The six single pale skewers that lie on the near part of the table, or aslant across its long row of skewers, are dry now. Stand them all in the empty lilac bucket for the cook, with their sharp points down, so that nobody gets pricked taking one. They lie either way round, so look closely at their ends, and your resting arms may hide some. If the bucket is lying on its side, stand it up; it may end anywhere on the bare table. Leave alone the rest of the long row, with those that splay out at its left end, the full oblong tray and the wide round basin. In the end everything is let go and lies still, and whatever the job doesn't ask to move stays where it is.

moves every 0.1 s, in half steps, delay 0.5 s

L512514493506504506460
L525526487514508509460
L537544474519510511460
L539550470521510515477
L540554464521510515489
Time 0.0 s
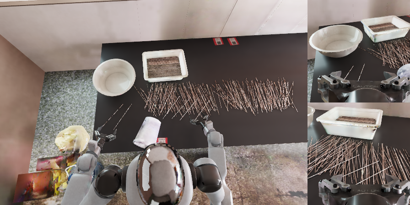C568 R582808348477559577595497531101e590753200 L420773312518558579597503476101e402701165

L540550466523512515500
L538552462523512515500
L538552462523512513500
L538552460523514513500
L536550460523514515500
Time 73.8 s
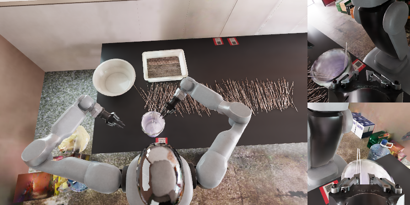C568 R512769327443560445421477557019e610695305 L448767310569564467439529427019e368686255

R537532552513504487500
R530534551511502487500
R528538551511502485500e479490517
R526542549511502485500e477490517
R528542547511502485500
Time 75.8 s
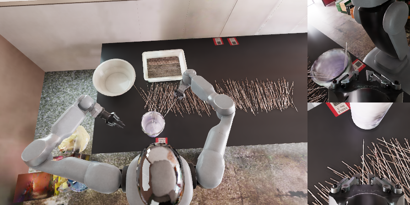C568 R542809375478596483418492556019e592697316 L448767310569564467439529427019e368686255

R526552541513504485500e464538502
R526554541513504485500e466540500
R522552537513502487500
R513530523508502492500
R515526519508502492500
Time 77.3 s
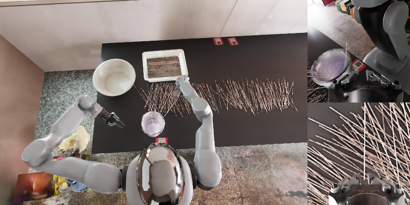C568 R555838398506599509419499558019e569715318 L448767310569564467439529427019e368686255

R506508508
R500506502
hold
hold
hold
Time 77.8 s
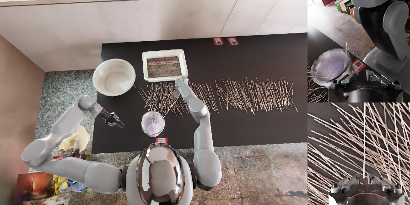C568 R558841400510599513419500559019e566718318 L448767310569564467439529427019e368686255

hold
R496502496
R494506492
R496504494
R496504494
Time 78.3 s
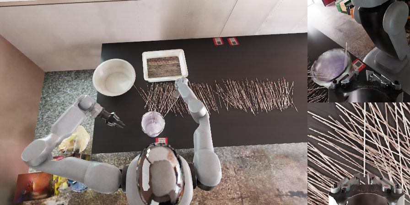C568 R558842401510599514419500559019e566718317 L448767310569564467439529427019e368686255

R496506492
R498504494
R498504494
R496504492
R496502494
R500502498
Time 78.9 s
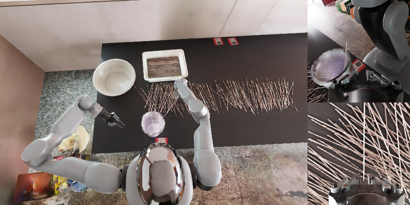C568 R556843399510599514419500559019e567718317 L448767310569564467439529427019e368686255

R504502502
R502506502
R498508500
R500506500
R500500500
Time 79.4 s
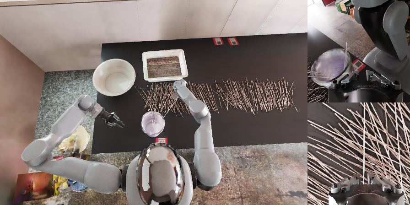C568 R555844397510599514419500559019e567718317 L448767310569564467439529427019e368686255

hold
hold
hold
R500506500500500500490
R500512500500500500490
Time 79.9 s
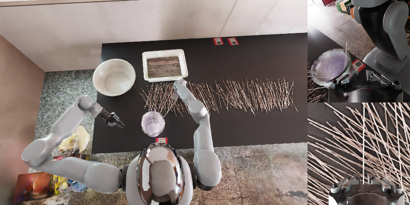C568 R555845398510598514419500559019e566719317 L448767310569564467439529427019e368686255

R502512498500500500484
R506512496500500500489
R508510492
R506506494
R506482494
R506458494
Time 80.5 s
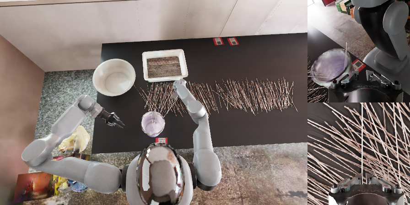C568 R554845399509598515419499558004e565720317 L448767310569564467439529427019e368686255

R482432507504502502500
R457422516508504506500
R436412511510504510500
R436402511512506509500e558450497
R436394509515506511500e560454493
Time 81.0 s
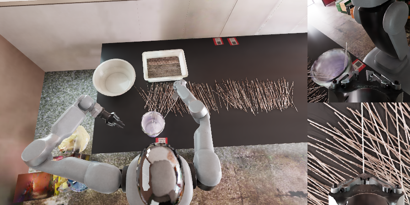C568 R556843397510599514419500559001e569716317 L448767310569564467439529427019e368686255

R430394503517506513500
R458434500510502508500
R478476499
hold
hold
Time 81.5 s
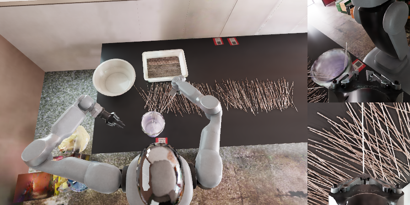C568 R545820401506597523423490563001e582704319 L448767310569564467439529427019e368686255

hold
R486468501504502502500
R468438498508504506500
R448404494515502511500
R441392489515502511500
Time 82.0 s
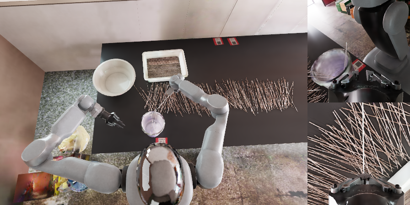C568 R539812401503596527424485563001e588698318 L448767310569564467439529427019e368686255

R441390483515500511500
R437388481517498511500e537472482
R445390477519496511500e539478480
R443388473519494513500
R448388468519492511500
R452388466520490509500
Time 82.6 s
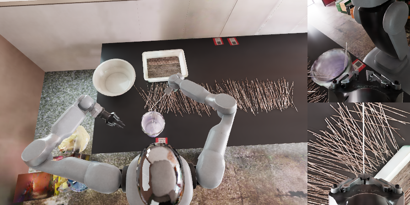C568 R529791399498593537428473564001e595691315 L448767310569564467439529427019e368686255

R458390456522484505500
R463392448526478501500
R467398443530474499500e541484468
R469408441530474497500e539492468
R471426439530474495500
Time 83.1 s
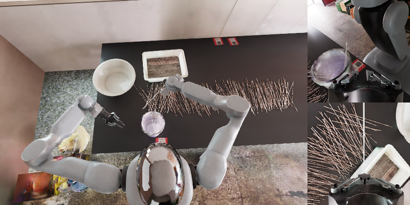C568 R519767393489586550429458557001e603684311 L448767310569564467439529427019e368686255

R473434441532474490500
R480456449531478488500
R482474455533482486500
R484496459531484484500
R482506459531484483500e496524506
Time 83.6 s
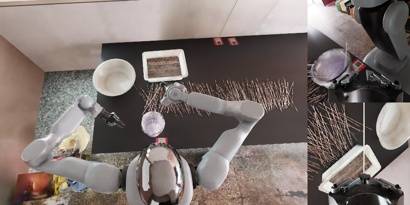C568 R511741380478570568419448527001e613678304 L448767310569564467439529427019e368686255

R480508459531484483500e492538510
R476516453529484487500
R474516451531484486500
R474522449531486486500
R471528447529486489500e481576513
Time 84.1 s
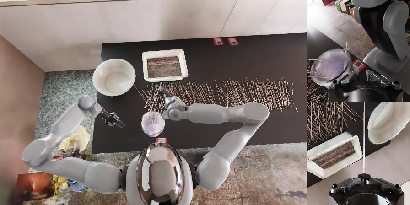C568 R507733371474549583410456498001e614677302 L448767310569564467439529427019e368686255

R473532447527486489500e490600500
R482552449520490491500
R480560451516490493500
R486570461508494498500e501592474
R492576466502496500500e512598457
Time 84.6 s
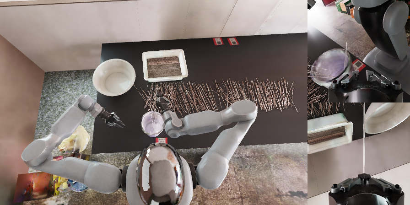C568 R501735360466524591408471474001e610686306 L448767310569564467439529427019e368686255

R501576472
R499572474500498500500
R495572472500496500500e512568451
R495572472500494498500e517574439
R503548486
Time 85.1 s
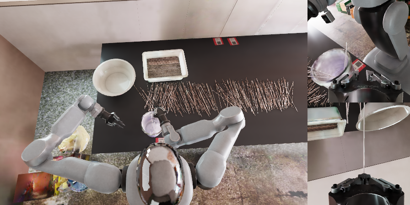C568 R496748349460513591409479463001e608707303 L448767310569564467439529427019e368686255

R502538490
R495534488502498502500e508542458
R495542486e512548447
R506532494
R500522494
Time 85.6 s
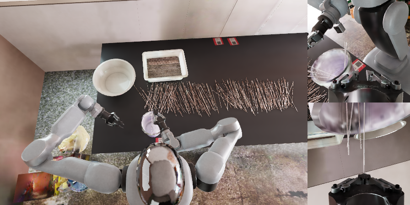C568 R496764342457513590410479460001e610723293 L448767310569564467439529427019e368686255

R498518494500498500500e506522468
R498518494e510524461
R504518496
R500514496
R498512496
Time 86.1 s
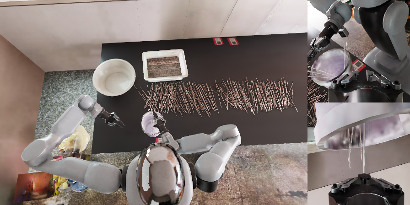C568 R495771340457512589411479459001e611731285 L448767310569564467439529427019e368686255

R498512494502498500500e505516474
R498512494e507516470
R504510500
hold
hold
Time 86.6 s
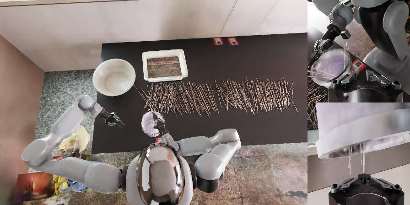C568 R495775339456512589411479459001e612734280 L448767310569564467439529427019e368686255

hold
hold
R500498500500500500519
R500498498500500500519
R511478483500492500515
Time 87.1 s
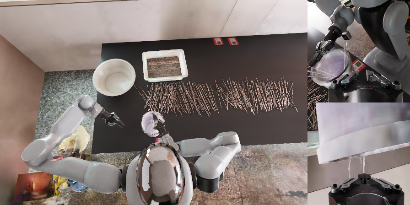C568 R494777338455512589412479458001e613736277 L448767310569564467439529427019e368686255

R523458471498484498505e561450467
R543434474500484496500e578428454
R553416481502488498500
R560424489502494498500
R562436497504496498500
R556460497
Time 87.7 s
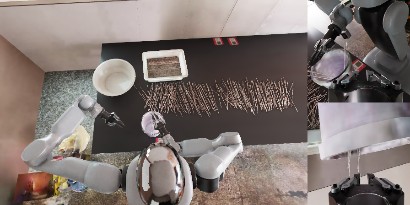C568 R496773335450513586414480453018e618730274 L448767310569564467439529427019e368686255

R548476502504500500500e530454455
R534486500e520472461
R522494501
R518494501
R518492499502500502500
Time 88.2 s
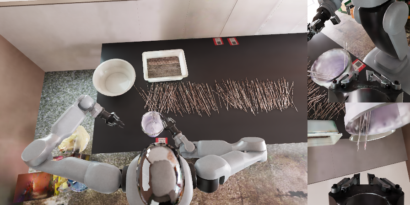C568 R510759332445513582417483447018e633713264 L448767310569564467439529427019e368686255

R520494501
R516496501
R516498501
R514496501502500500500
R514494501
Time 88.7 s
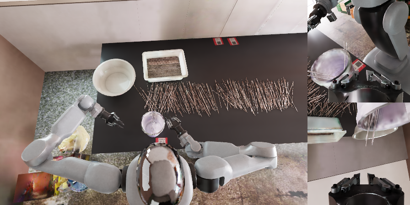C568 R518756333445511583417484446018e638705257 L448767310569564467439529427019e368686255

R512496501e505492482
R506498502e503498486
hold
hold
hold
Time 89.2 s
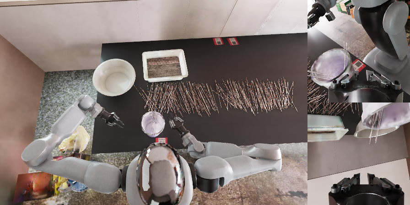C568 R521755333444510583417485446018e639702254 L448767310569564467439529427019e368686255

hold
hold
hold
hold
hold
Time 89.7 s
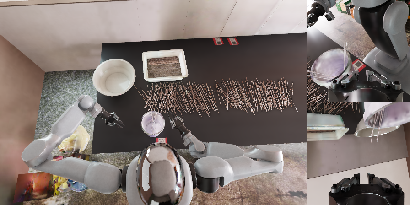C568 R522755333444509583417485446018e640701253 L448767310569564467439529427019e368686255

hold
hold
hold
hold
hold
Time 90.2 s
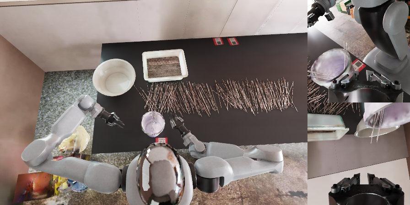C568 R522755333445510583417485446018e640701253 L448767310569564467439529427019e368686255

hold
hold
hold
hold
hold
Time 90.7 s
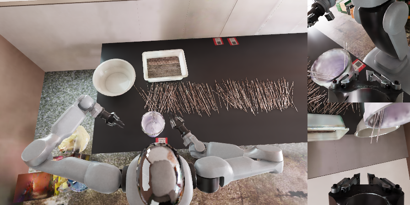C568 R522755333445510583417485446018e640701253 L448767310569564467439529427019e368686255

done
